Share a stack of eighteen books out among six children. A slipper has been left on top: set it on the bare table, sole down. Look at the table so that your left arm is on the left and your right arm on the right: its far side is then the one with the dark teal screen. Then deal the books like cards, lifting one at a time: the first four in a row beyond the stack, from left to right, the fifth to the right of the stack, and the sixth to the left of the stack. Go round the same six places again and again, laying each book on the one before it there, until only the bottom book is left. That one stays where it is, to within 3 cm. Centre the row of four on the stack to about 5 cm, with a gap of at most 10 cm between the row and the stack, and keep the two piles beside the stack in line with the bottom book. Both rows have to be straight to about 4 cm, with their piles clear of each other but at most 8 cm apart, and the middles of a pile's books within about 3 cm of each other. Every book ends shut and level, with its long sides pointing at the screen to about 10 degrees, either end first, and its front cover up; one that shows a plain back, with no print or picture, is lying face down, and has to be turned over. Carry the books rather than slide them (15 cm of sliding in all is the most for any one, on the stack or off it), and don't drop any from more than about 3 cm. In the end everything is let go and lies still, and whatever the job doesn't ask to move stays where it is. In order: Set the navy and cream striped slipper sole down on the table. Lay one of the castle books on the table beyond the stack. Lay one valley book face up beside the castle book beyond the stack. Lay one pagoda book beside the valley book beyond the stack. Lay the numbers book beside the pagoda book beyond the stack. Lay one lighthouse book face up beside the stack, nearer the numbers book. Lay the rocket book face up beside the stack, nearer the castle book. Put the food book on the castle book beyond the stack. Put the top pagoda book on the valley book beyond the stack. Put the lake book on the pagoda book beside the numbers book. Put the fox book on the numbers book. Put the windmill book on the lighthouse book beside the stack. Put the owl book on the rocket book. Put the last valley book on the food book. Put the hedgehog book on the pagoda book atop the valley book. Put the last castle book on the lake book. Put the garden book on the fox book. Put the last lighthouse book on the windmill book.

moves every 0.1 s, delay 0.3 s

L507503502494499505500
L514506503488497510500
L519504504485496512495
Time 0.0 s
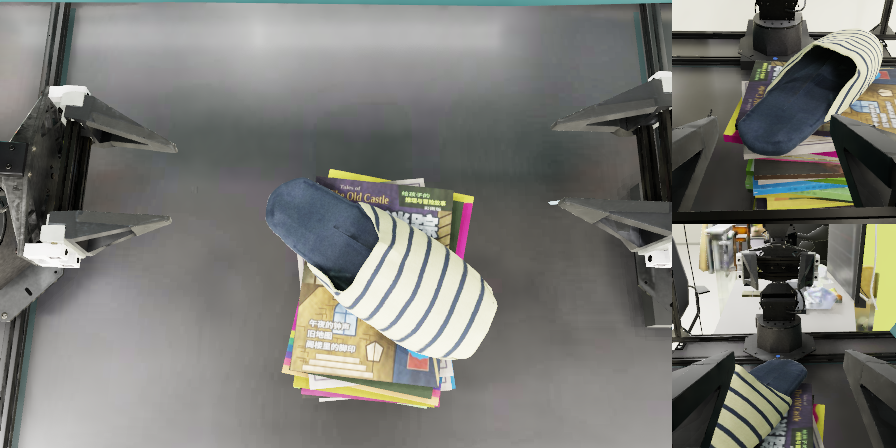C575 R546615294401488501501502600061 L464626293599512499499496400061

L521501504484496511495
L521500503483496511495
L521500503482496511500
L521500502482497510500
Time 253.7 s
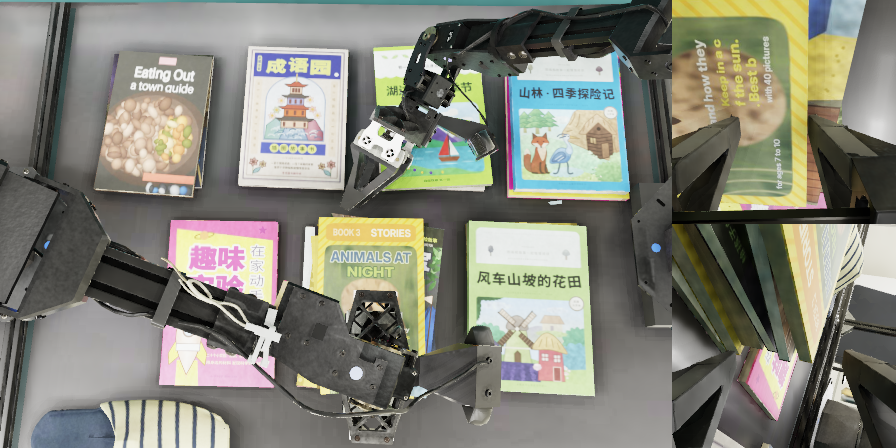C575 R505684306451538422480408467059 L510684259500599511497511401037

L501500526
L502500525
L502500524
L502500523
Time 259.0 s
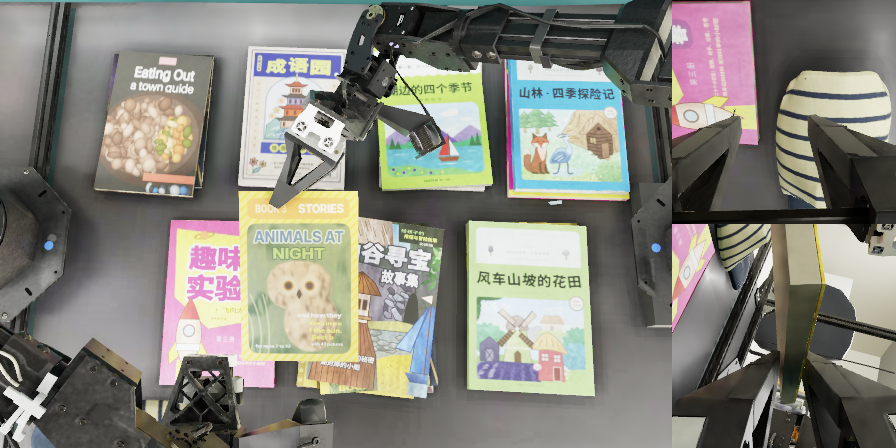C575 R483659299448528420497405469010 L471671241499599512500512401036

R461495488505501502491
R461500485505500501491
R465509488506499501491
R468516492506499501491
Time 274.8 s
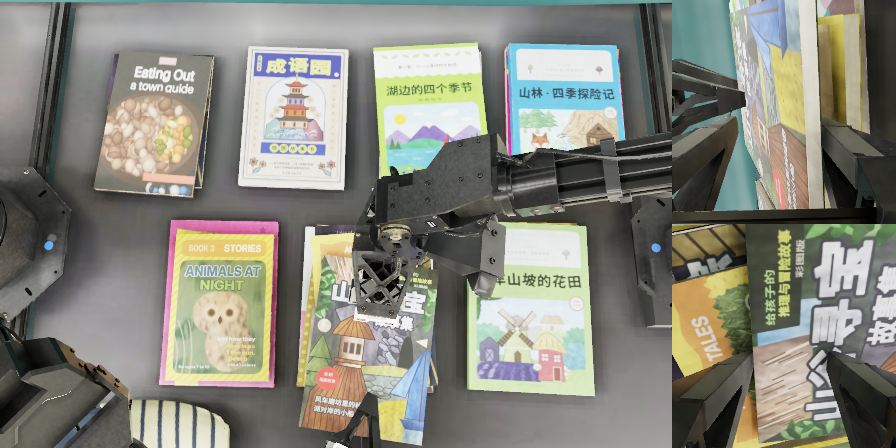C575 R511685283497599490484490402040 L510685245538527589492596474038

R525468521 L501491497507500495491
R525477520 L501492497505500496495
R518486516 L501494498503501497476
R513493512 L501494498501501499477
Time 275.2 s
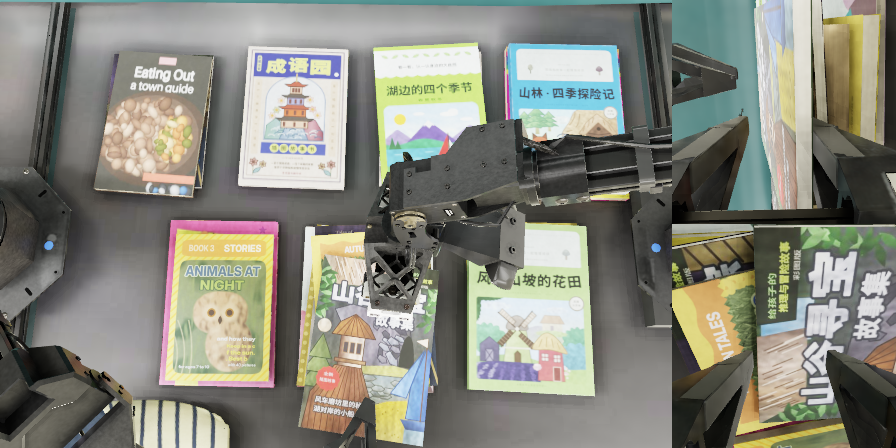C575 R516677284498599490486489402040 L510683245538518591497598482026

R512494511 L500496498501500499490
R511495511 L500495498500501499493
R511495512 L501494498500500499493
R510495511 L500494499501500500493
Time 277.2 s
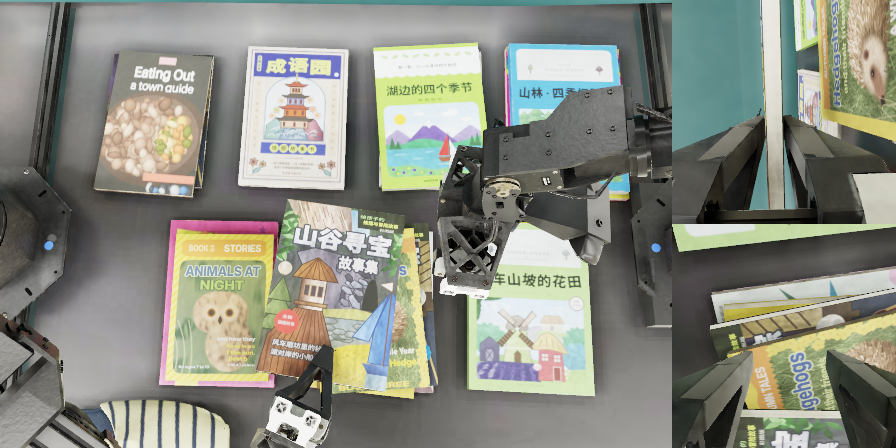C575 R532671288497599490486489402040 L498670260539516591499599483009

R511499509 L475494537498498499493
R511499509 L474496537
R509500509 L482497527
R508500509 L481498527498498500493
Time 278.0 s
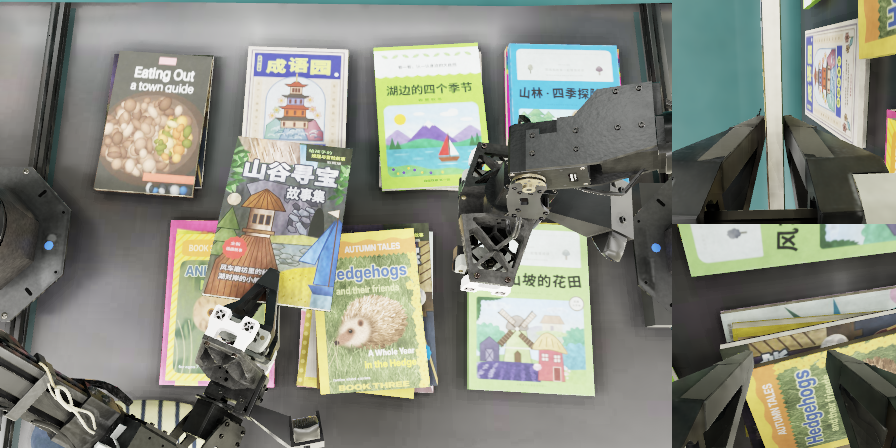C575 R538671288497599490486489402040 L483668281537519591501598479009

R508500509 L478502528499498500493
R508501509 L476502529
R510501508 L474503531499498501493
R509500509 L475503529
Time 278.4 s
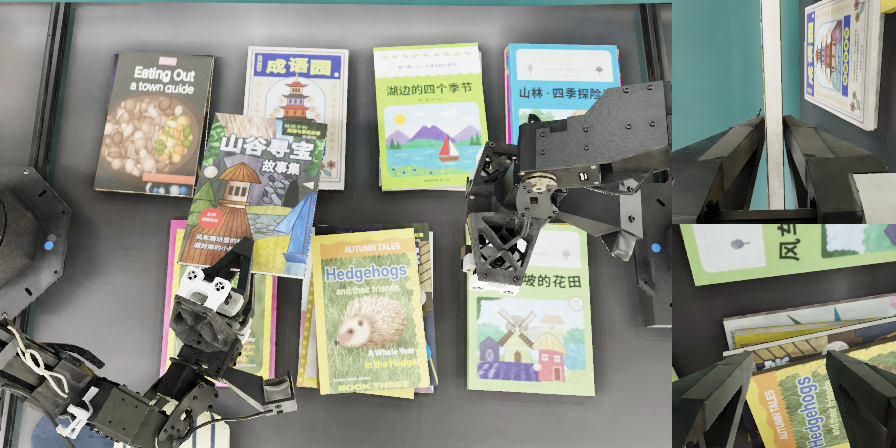C575 R539671289497599490486489402040 L475669290536521591501597477009

R509501508 L474504530499497501493
R509501508 L472506531
R508501508 L473505530500497501493
R508501508 L471506530500497502493
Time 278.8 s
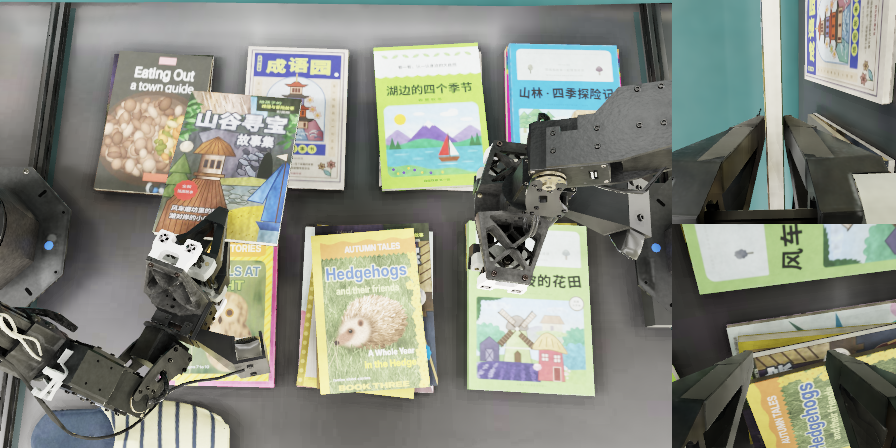C575 R541671289497599490486489402040 L468669299535523591501597475009

R509501508 L468507530499497502493
R509501508 L468507530499497502493
R509501508 L468508530500497502493
R509502508 L467509529500498502493
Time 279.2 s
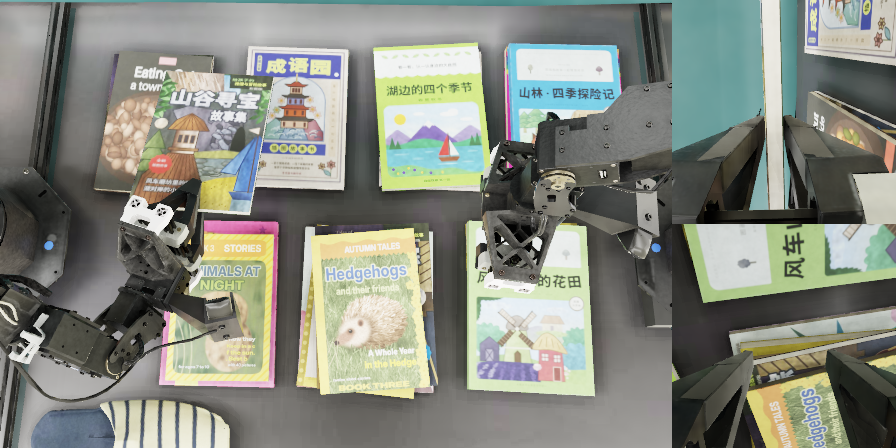C575 R543671289497599490486489402040 L459671308533525591502596472009

R509502508 L468509527500497503493
R509502507 L472510523500497503493
R508502507 L476511519500497503493
R508502508 L481511515501498503493
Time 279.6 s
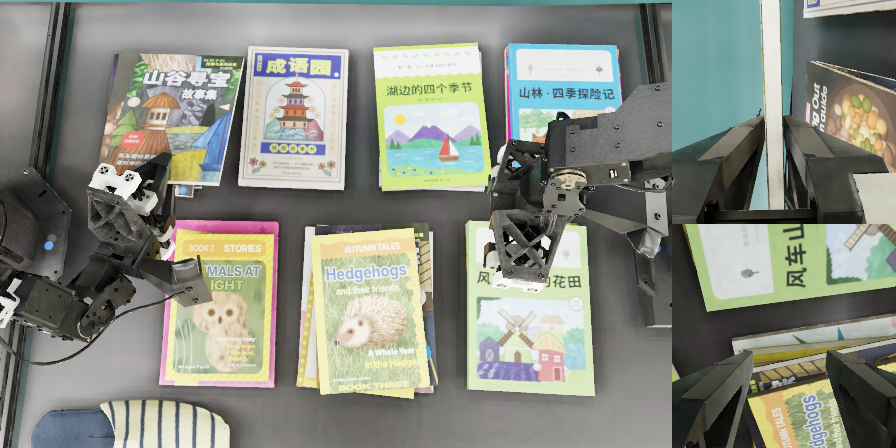C575 R545671289497599490486489402040 L449673317531528591503595470009

R508502508 L483509513501498503493
R506502508 L487507510502499503493
R506502507 L489508508502499503493
R506502507 L490510507502499504493
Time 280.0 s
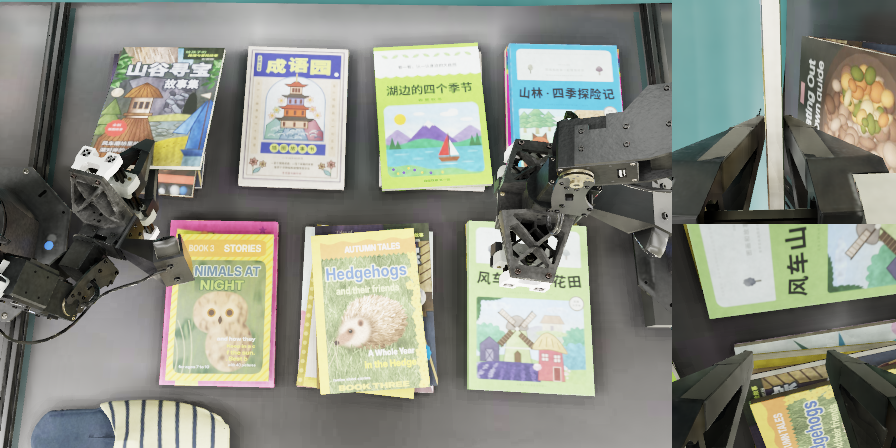C575 R547672289496599490486489402040 L443676322530530591504595468009

R506502507 L489510507502498504493
R506502507 L489510508503498504493
R507502507 L489511508503498504493
R506502508 L489510508502498504493
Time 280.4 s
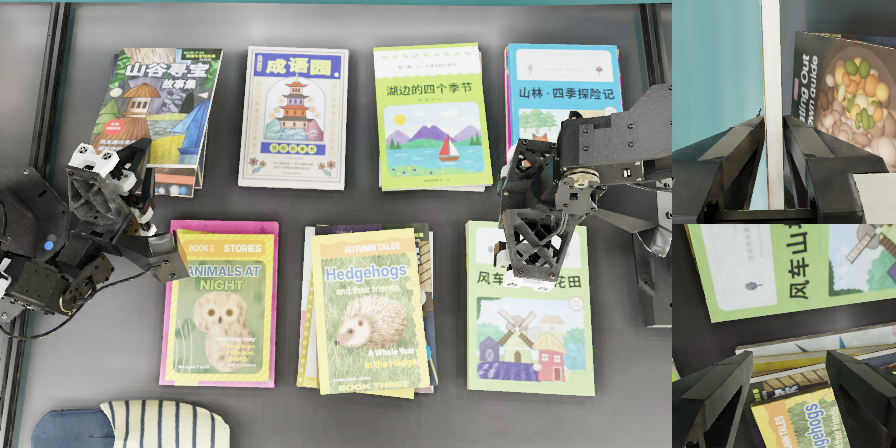C575 R548672289496599490486489402040 L442678323530531590504594467009

R505502507 L490507507502498504493
R504502507 L491504506503498504493
R503502507 L491502506503498504493
R503501507 L491502506503498504493
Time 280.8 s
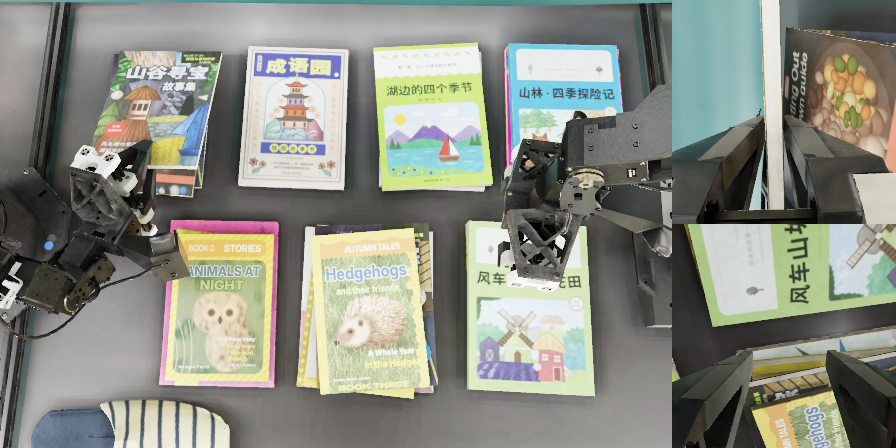C575 R549672290496599490486489402040 L441681323530531590504594466009

R503501507 L491502506503498504493
R503502506 L491502506503498504493
R503501503 L492501505502498503493
R502500502 L495500504
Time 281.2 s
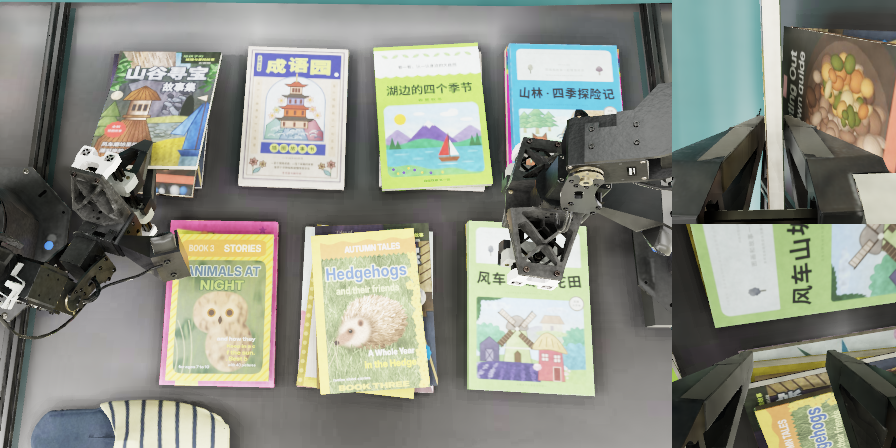C575 R549672290496599490485489402040 L441681324530531590504594467009

L497500502
hold
hold
hold
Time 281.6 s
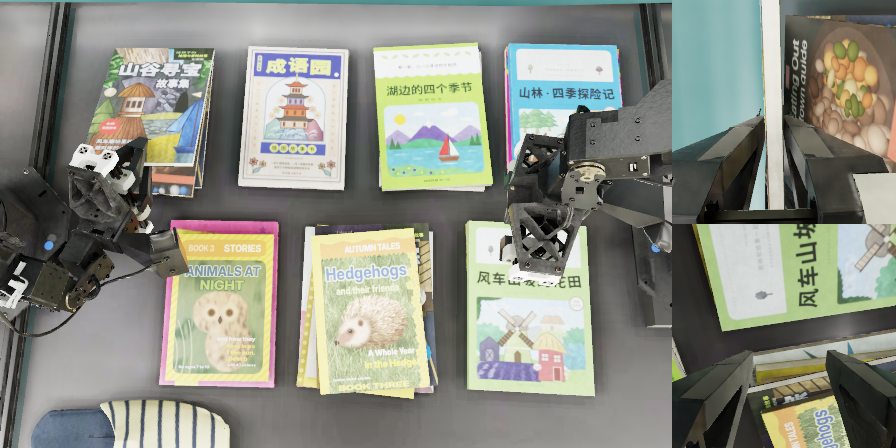C575 R550672291497599490484489402040 L439682325527530591502595468009

hold
R495500501 L497504502
R490499501500499500500 L491508504
R486499502500498500500 L494510504497501501514
R483498502 L498510501493502504507
R483498502500498500500 L500510501491501505518
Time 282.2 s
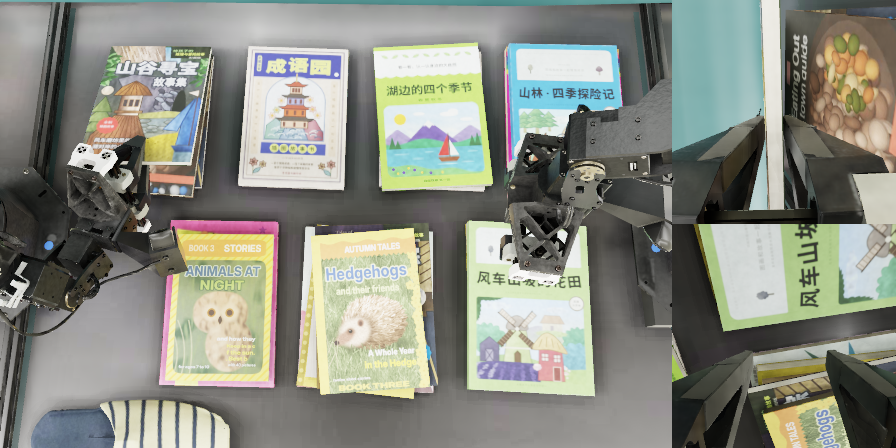C575 R549672291497599490485489402040 L438683326527529592501595469009

R483498502 L501509500489501504512
R482497502500498501500 L502509500489501504521
R483498502 L503509500489501504515
R482498502500499500500 L502509499490501505522
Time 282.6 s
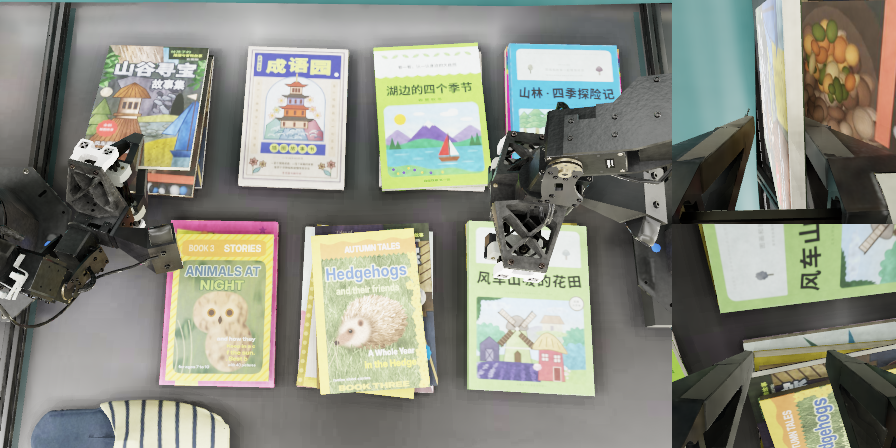C575 R545672292498599490487490401040 L437686326526537589495593463025

R482498503500498500500 L502509499490500504516
R483499502 L503506491492500502511
R483498502 L503503484494500501500
R483499502500498501500 L505500474496501499500
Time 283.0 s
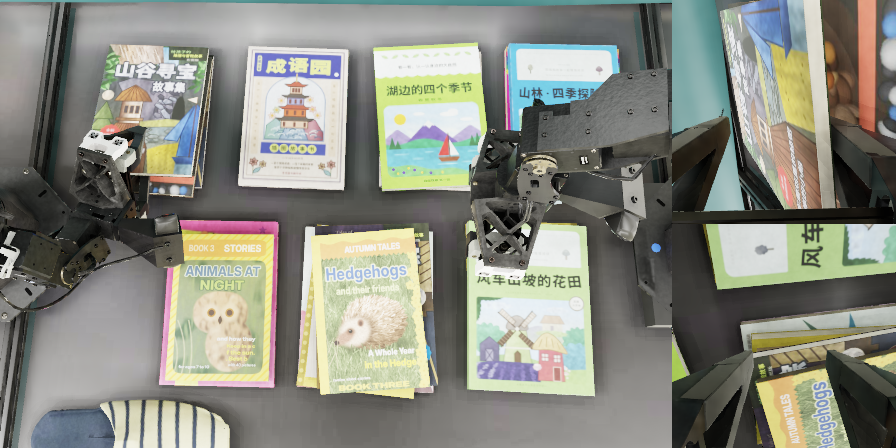C575 R540672292498599490489489401040 L437689327524548584488588453053

R483499502 L507498468497501498500
R483499503500498501500 L507497464497501498500
R483499503 L506497463497501497500
R482498503500498500500 L506487469498501497500
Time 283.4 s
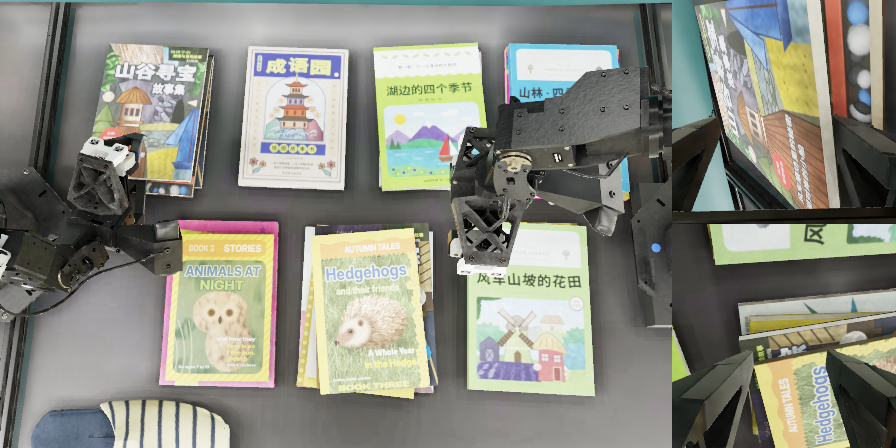C575 R535672293498599489492489401040 L435690322521553582485585449060

R483499502 L507477476498501497500
R483499502500498501500 L515477476498500497500
R483499502 L523480473498501497500
R485500502 L531487469498502497500
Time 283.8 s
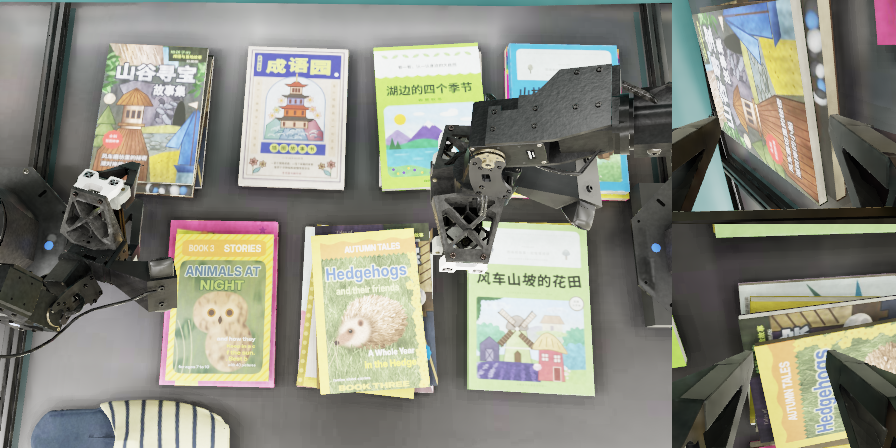C575 R531672294499599489494489401040 L436687312523553582484585450060

R485499502500498501500 L535491467498503497500
R486498501 L534495468499504497500
R488499502 L535496467499505497500
R488499502 L537495466499506497500
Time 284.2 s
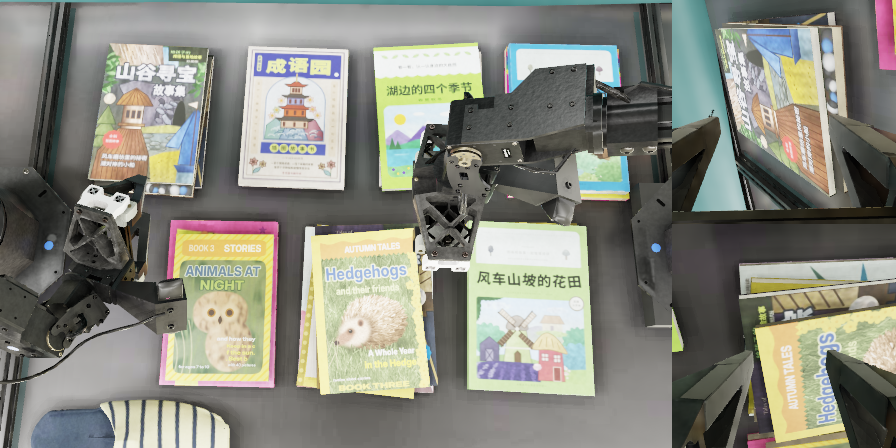C575 R526673294499599489496489401040 L442681305523552582485585450060

R487498501500499501500 L538494466500506497500
R487499501 L537492466500506497500
R487499502500498501500 L537491465500507497500
R488499501 L537490464500507497500
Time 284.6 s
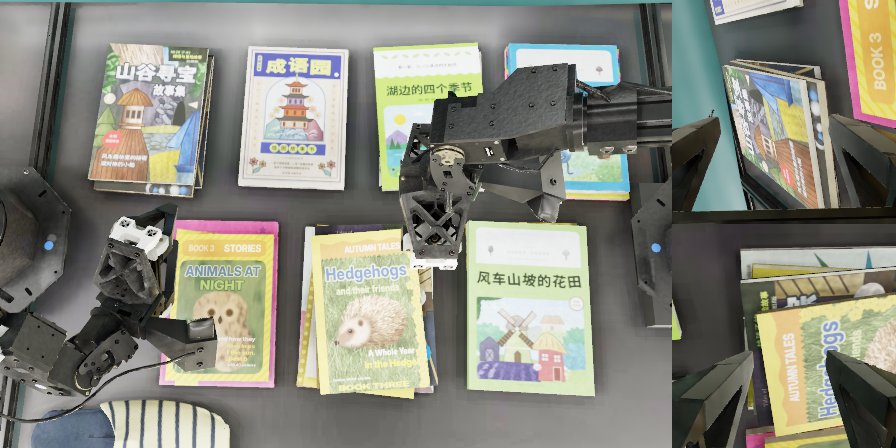C575 R523674295499599489497489401040 L452680296527551582483586452060

R488498502 L537488463500507496500
R487499501500499501500 L537486463500508496500
R488499501 L536486464500508496500
R487498501500498502500 L536485464499507496500
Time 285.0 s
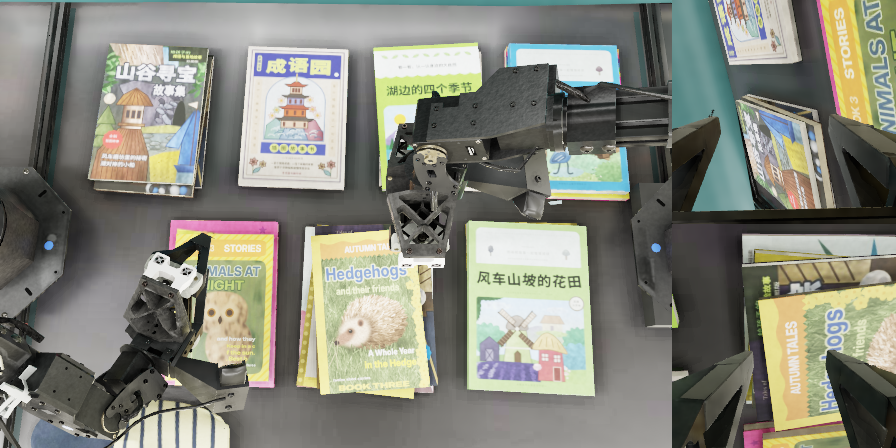C575 R520674295500599489499489401040 L463677286532548582481588456060

R488498502 L535484463499507495500
R489499502 L533485465500507495500
R488500502 L533486464500507495500
R487500501500499501500 L534486463500507495500
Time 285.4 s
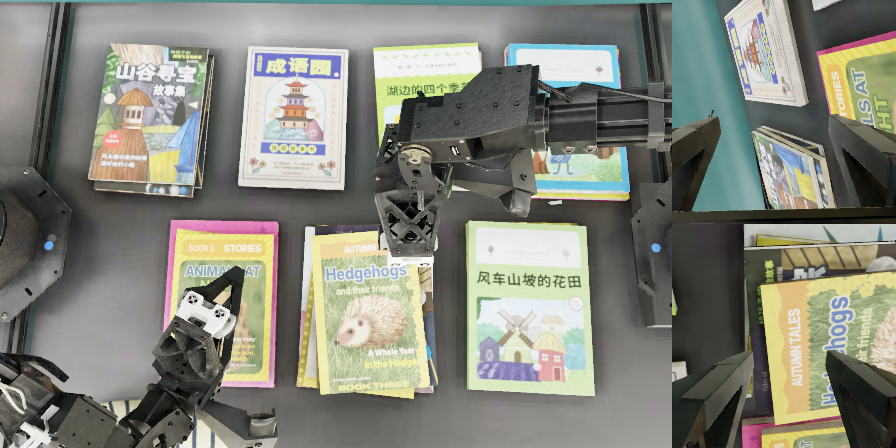C575 R517675296500599489501489401040 L473674276538546581478589460060

R489499501 L530486466499506495500
R489499501500498501500 L531488466499506495500
R488499502 L533490464499506495500
R490499502 L528491469498505496500
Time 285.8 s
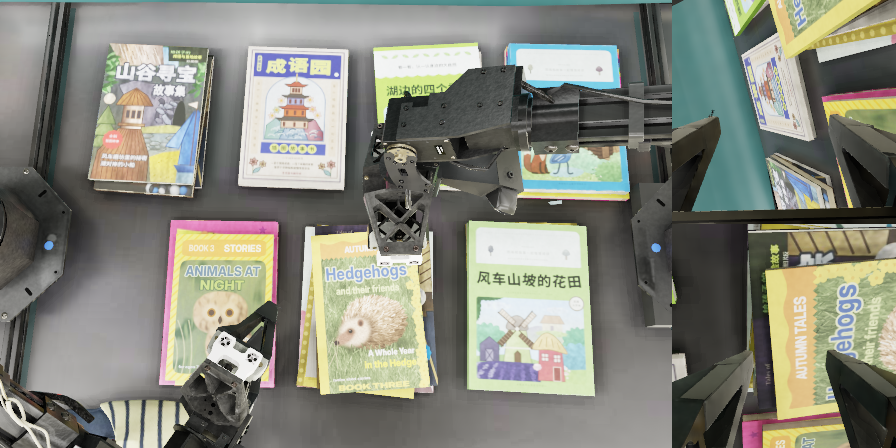C575 R515676296501599489501489401040 L483672267543542580477591464060

R488498501500499502500 L528493468498504496500
R488500502 L531494466498504495500
R490499502 L525495472498504495500
R491500501 L526498472498504495500
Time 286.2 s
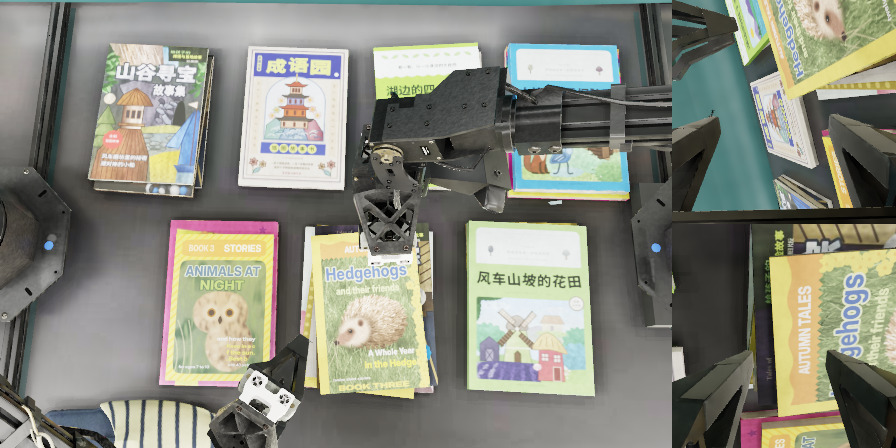C575 R512678297501599489503489401040 L491672258547540579476591467060

R491502501500499502500 L529500469498504495500
R492500500 L524498474498504495500
R492501500 L524501476497504495496
R493502501 L526505476497503495500
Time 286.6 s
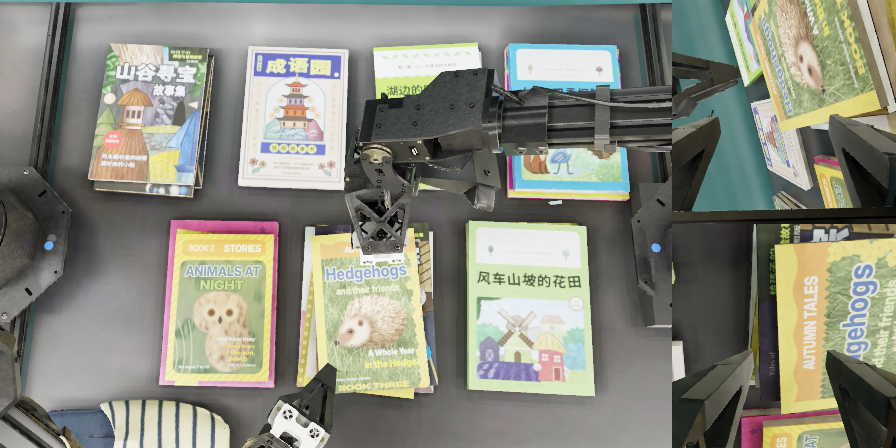C575 R510679297501599489504489401040 L499675251549539578476592469060

R493500501 L521502480497503495500
R493501501 L519502485497503495500
R493501500 L520502490497502495500
R493501501500499502500 L520503491497502495500
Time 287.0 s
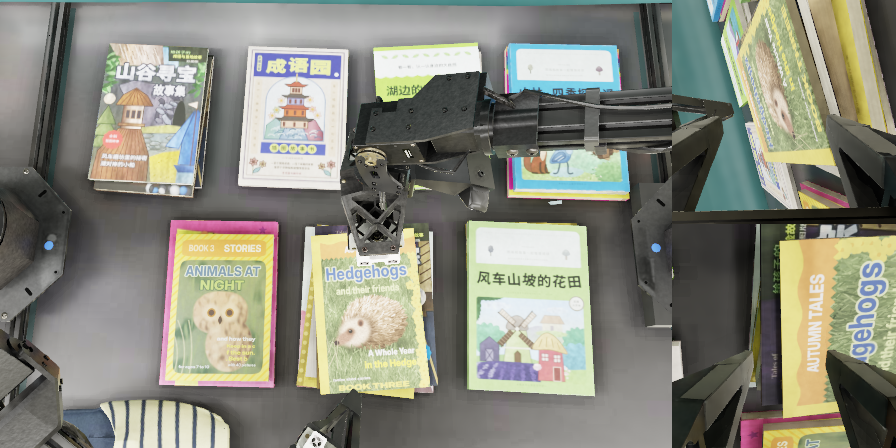C575 R509681297501599489505489401040 L505681245550538578476593470057

R493499501 L517496494496502495500
R493498500 L515494497496502495500
R494497501 L514494498496502495500
R494498501 L513494497496502495500
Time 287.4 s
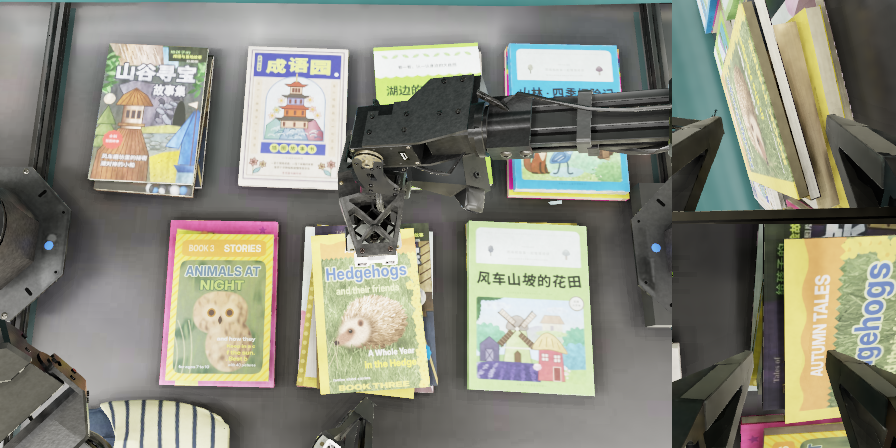C575 R509683297501599489506489401040 L508687243551537578476593471057

R494498500 L513493498496501495500
R494497500 L513492498496501495500
R494497500 L513493497496501495500
R494497500 L513492497496501495500
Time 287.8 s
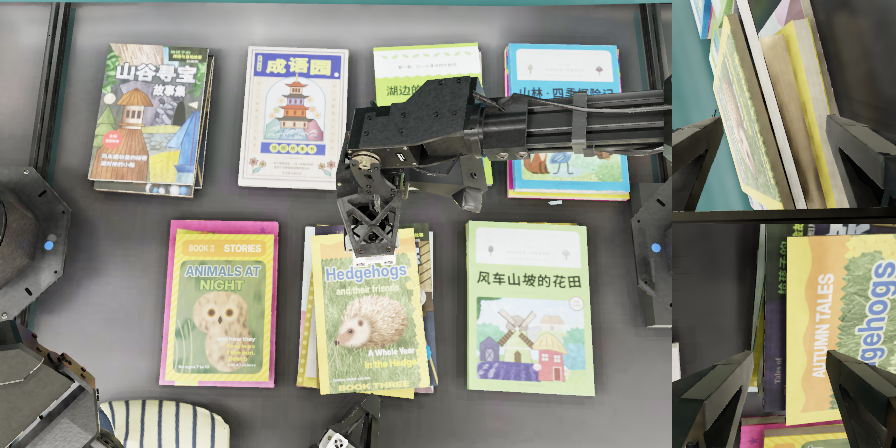C575 R508684298501599489506489401040 L510690244552537577476593472057

R494497501 L512493497496501495500
R495496500 L511492497496501496500
R495496500 L510492497496501496500
R495495500 L510492497496501496500
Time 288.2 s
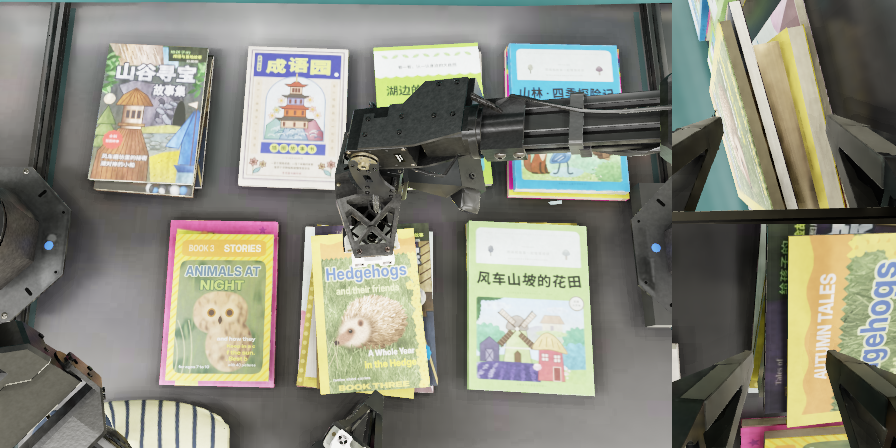C575 R508684298501599489506489401040 L511691245552537577477593472057

R495495500 L510492498496501496500
R496496500 L509492498496501497500
R497497500 L509492498496500497500
R499498500 L508493498497500497500
R499498500 L509492498496501497500
